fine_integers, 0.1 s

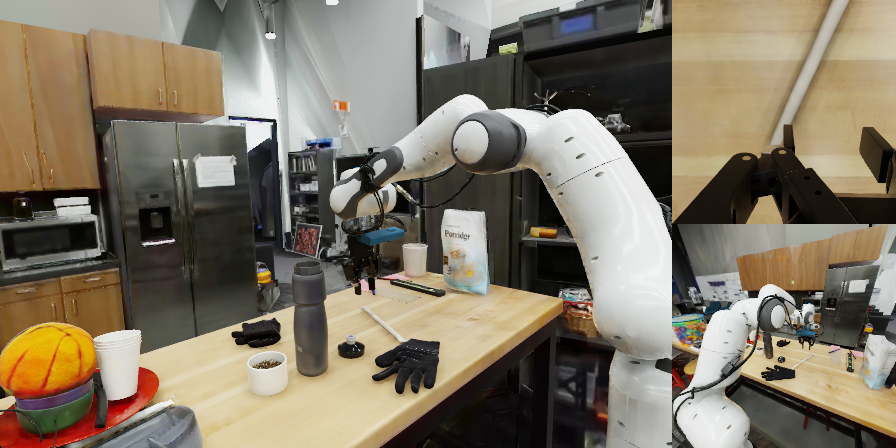R 671 -67 91, -8 -1 -100, -3 100 -1, 50. Camera -125 661 432, 78 -62 -14, -63 -78 -4
67054,-6727,9133,462,-30618,185,5025

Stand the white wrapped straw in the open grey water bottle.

71143,-9823,7853,-3743,-29843,-428,5047
